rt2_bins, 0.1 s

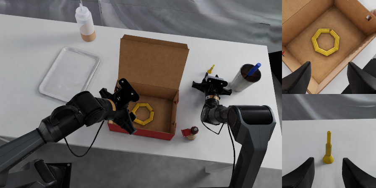R 503 -268 38, 95 -9 -28, -9 -100 1, 37. L 232 60 194, 35 -35 -87, -71 -70 0, 51. Camera -2 14 851, 42 2 -91, 14 -99 5

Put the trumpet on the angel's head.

0 128 128 128 129 128 128 163 128 128 128 128 128 128 123
